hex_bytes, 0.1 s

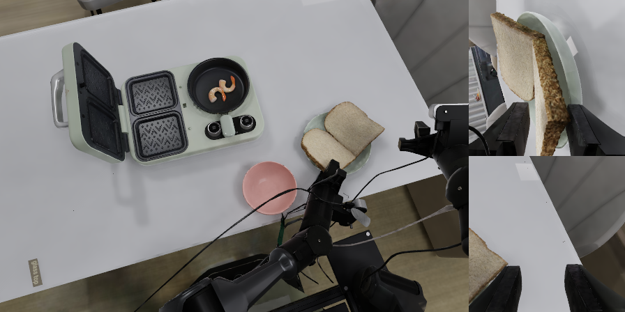R 405 567 243, 24 63 74, 96 -25 -10, 33. L 229 716 191, 37 45 81, -30 88 -36, 27. Camera 763, -1 95 31, 100 1 0

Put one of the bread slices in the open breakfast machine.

8008008008008008009737FB7F37FA7F68017F9DCB
